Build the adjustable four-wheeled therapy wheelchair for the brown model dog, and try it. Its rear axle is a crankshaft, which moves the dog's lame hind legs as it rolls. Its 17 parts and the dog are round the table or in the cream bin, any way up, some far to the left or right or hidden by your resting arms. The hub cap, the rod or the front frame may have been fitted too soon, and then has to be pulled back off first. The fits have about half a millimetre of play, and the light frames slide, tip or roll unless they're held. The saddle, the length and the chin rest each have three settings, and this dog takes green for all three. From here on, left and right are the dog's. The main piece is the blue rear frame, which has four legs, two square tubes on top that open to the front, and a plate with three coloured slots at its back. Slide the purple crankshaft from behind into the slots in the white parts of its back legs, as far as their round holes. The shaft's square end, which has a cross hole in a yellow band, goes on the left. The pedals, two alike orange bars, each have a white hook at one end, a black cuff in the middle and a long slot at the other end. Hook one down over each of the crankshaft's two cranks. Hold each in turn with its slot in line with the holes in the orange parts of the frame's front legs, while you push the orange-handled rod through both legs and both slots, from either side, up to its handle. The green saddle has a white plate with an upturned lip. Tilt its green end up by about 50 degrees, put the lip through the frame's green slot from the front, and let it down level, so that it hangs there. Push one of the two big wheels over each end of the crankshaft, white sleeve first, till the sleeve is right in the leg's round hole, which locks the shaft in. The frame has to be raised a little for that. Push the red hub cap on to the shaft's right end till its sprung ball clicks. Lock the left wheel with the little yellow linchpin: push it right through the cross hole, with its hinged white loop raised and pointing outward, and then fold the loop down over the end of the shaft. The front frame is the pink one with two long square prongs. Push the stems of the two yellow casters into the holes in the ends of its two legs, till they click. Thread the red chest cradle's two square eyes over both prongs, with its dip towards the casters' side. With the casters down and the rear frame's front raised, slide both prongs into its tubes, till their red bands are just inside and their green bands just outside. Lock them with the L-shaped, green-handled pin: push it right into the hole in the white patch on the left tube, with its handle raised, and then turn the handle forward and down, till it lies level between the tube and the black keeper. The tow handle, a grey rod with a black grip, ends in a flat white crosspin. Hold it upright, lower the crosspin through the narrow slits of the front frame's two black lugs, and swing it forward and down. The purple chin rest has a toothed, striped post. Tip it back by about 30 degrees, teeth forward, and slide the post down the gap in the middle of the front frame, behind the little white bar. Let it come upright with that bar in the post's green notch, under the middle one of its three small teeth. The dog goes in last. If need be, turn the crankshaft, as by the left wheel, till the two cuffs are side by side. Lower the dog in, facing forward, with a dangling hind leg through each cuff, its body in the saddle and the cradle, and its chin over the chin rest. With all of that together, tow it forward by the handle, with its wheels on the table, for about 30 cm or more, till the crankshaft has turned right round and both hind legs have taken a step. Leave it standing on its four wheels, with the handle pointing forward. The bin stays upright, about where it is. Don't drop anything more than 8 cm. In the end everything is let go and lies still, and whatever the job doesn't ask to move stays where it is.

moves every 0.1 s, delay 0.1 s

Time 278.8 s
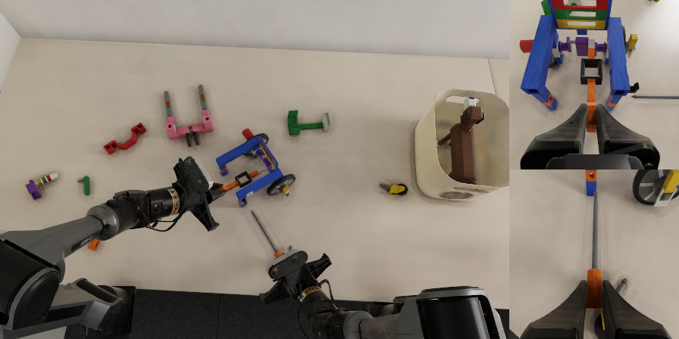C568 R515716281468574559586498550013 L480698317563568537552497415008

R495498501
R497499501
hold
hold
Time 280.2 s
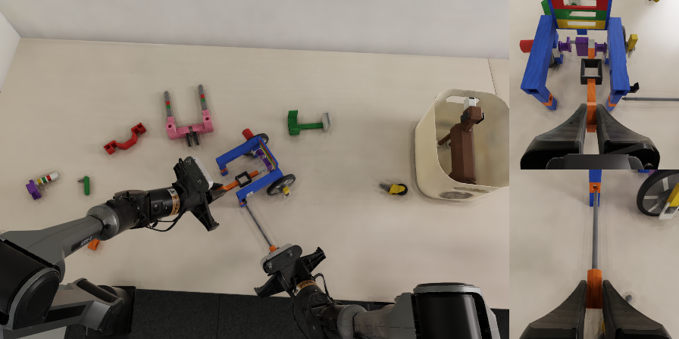C568 R512715285466572560586497552013 L480698317563568537552497415008

hold
hold
hold
hold
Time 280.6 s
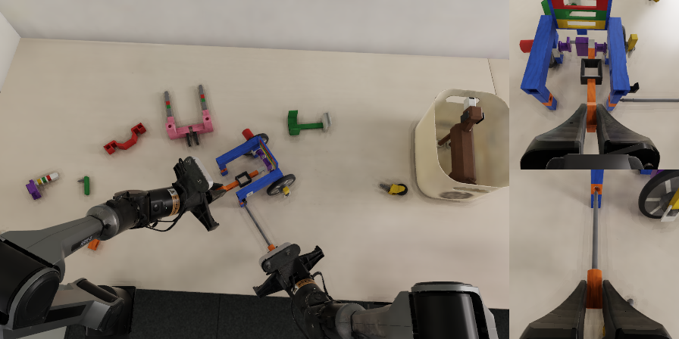C568 R512715285466572560585497552013 L480698317563568537552497415008

R500500501
R499500502
R498500502
R498500502501500501490
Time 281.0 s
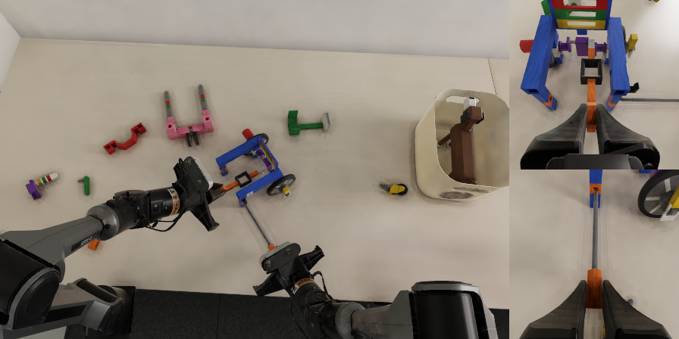C568 R511715286466572560586498551013 L480698317563568537552497415008

R498500503
R498500503
R499499504
R499499505
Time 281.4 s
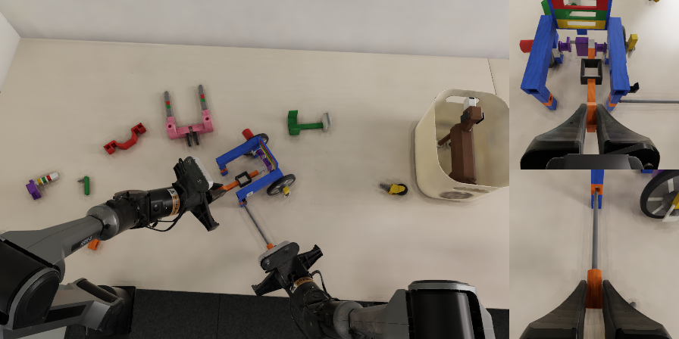C568 R511716286466572560586498552013 L480698317563568537552497415008

R498499505
R498499505
R497499505
R497499505
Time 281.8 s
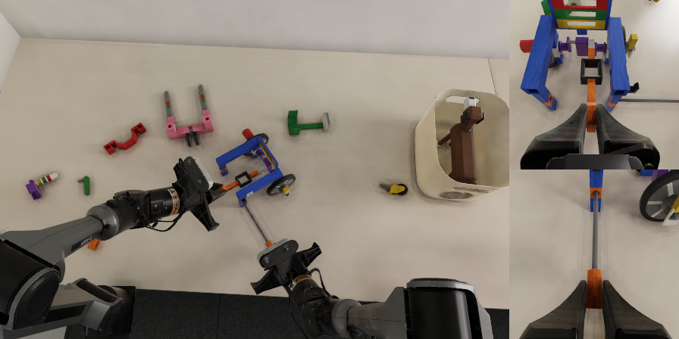C568 R510716288466572560586498551013 L480698317563568537552497415008

R497500504
R498500503
R499500502
hold
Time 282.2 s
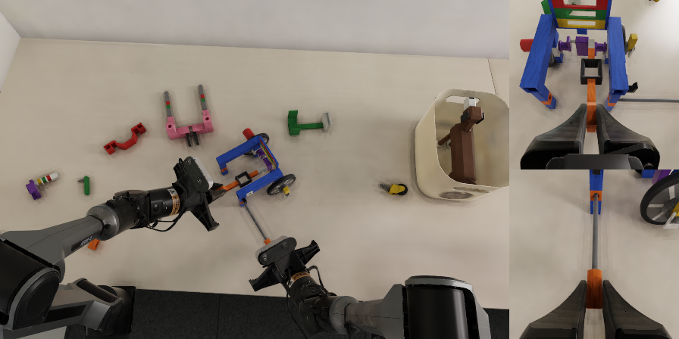C568 R509716289466572560586498551013 L480698317563568537552497415008

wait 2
L502500501
L504500503
L506500504
L508500505
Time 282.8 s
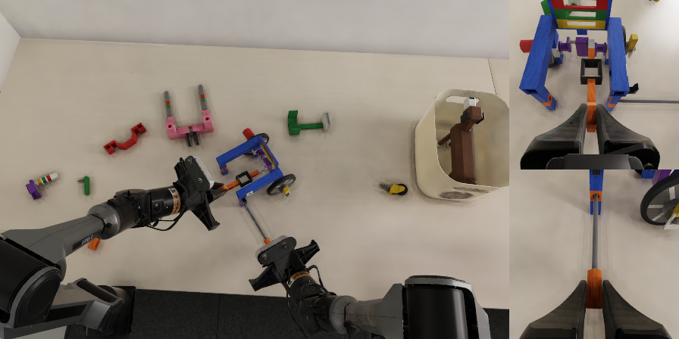C568 R509716289466572560586498551013 L480698317563568536552498415008

L508499505500500499492
L508499505
L508499505500501499492
L508499505
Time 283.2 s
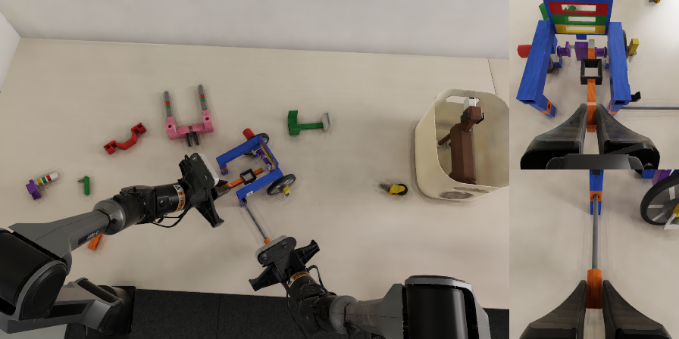C568 R509716289466572560586498551013 L483698319564568536551498414008

L507499505
L506499503
L504500502
L502500501
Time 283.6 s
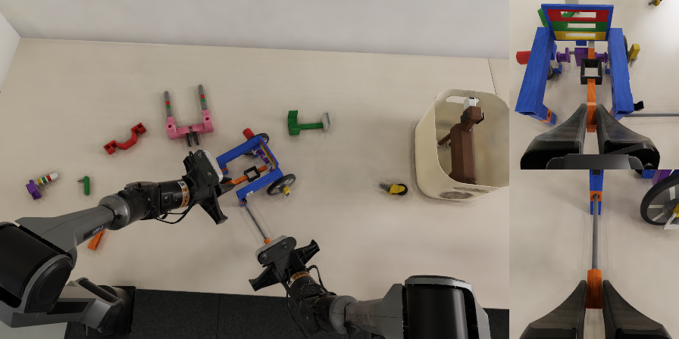C568 R509716289466572560586498551013 L485698321564568536550498414008

hold
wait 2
L502501499
L502503499
L502505500499499499492
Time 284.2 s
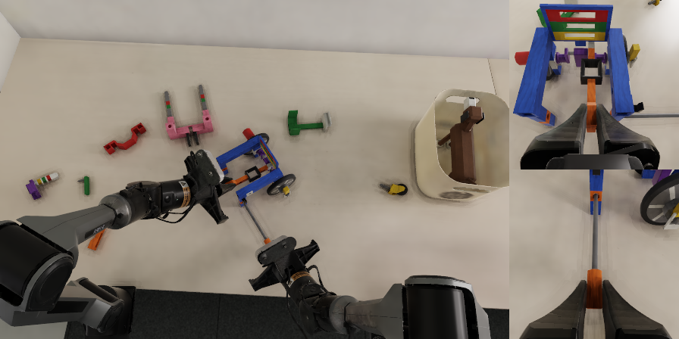C568 R509716289466572560586498551013 L485698320564568535550497414008

L501507500
L501505499
L501506499
L501508498
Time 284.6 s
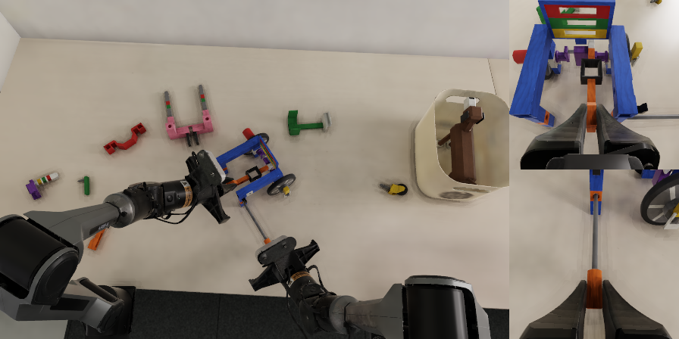C568 R509716289466572560586498551013 L486700321564568536551498414008

L500509498
L500510497
L499511497
L499511497
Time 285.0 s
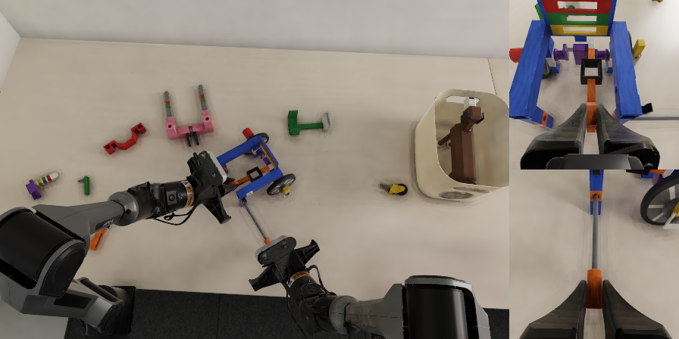C568 R509716289466572560586498551013 L486702322564568536551498414008

L499510496
L499509496
L499509496
L499508496
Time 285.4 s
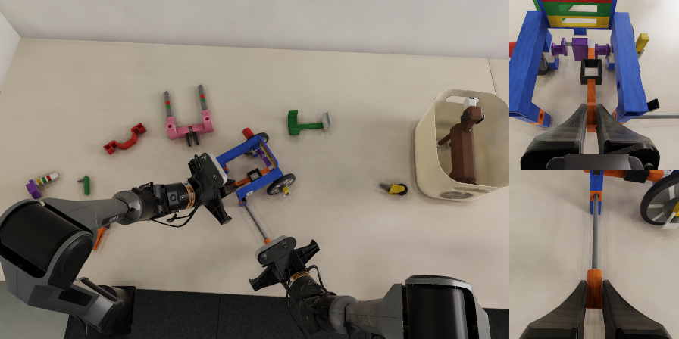C568 R509716289466572560586498551013 L486705322564568536551498414008

L499508496
L499510496
L498510496
L497511495
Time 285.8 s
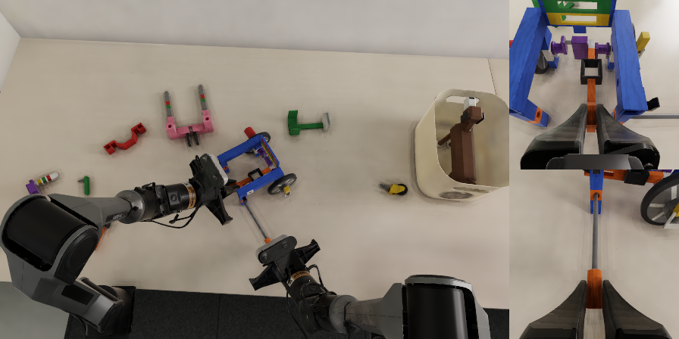C568 R510716290466572561586498550013 L487706322565566537550498414008

L500500500500500500492
L500500500
hold
hold
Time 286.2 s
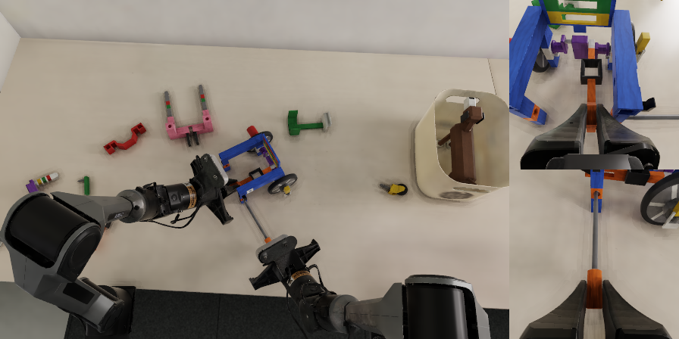C568 R510716289466572561586498550013 L487706322566566537550498414008

hold
L499498499
L499494499
L499490499
L499487500
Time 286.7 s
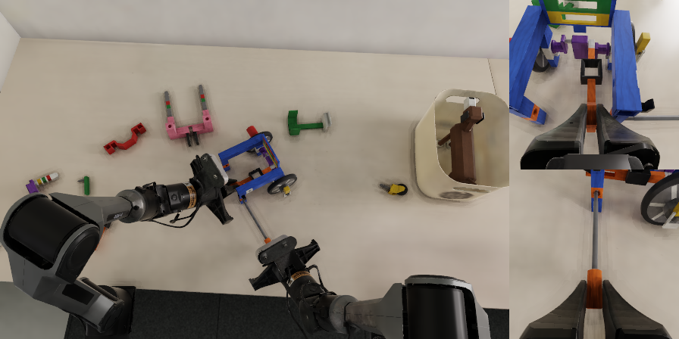C568 R509716289466572560586498551013 L487705322565567536550498414008

L501484500
L502482501
L502483501
L501485500
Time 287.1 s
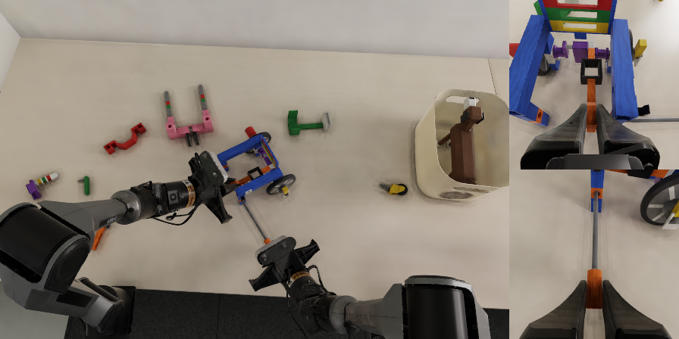C568 R509716289466572560586498552013 L487702322564568536551498414008

L501489500
L501492501
L501494501
L501494501
